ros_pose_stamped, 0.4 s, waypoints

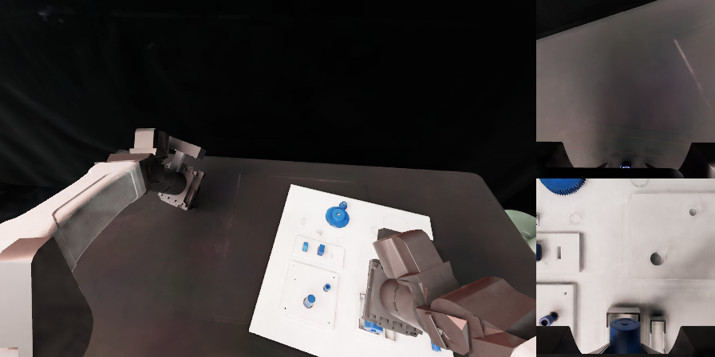R 272 -157 50, 34 -8 -94, -24 -97 0, 29. L 526 271 15, 49 -21 -85, -39 -92 1, 38. Camera 192 55 550, 63 0 -78, 4 -100 2
right_pose: {position: {x: 0.2723, y: -0.1569, z: 0.0503}, orientation: {x: 0.976, y: -0.121, z: 0.177, w: 0.020}}
right_gripper: {position: 0.0292}
left_pose: {position: {x: 0.5256, y: 0.2705, z: 0.0151}, orientation: {x: 0.942, y: -0.191, z: 0.270, w: 0.058}}
left_gripper: {position: 0.0382}

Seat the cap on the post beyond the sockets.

right_pose: {position: {x: 0.2754, y: -0.1557, z: 0.0470}, orientation: {x: 0.976, y: -0.121, z: 0.179, w: 0.018}}
right_gripper: {position: 0.0000}
left_gripper: {position: 0.0380}
